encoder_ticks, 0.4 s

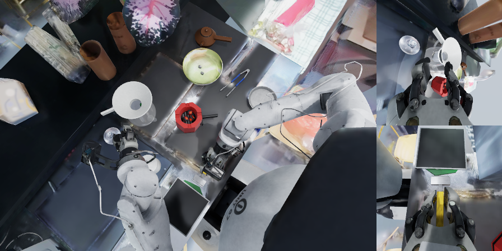R joints -80 -34 43 -120 -64 -38 24, 204 -40 32, -2 79 -61, 100 3 1, 17. L joints 61 -81 -58 -112 38 56 -44, 505 18 217, 74 -38 -55, 11 -74 67, 33. Camera 246 16 885, 14 -20 -97, -81 -58 0
1137,1660,2536,685,1321,1617,2316,17,2744,1129,1383,774,2482,2680,1542,33

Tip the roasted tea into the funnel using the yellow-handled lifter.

1137,1681,2528,697,1309,1619,2287,0,2729,1022,1350,865,2551,2663,1501,32
